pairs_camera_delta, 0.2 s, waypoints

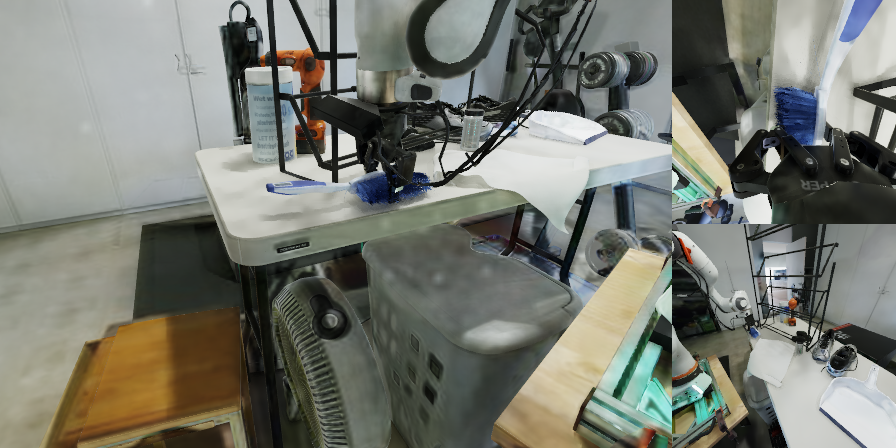R 86 -60 675, 6 83 55, -51 -46 73, 62. Camera 253, -1 -90 -43

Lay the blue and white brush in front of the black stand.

position x=+1 y=-2 z=+0 rotation rx=+0.1 ry=+0.1 rz=+0.0 grip=-40
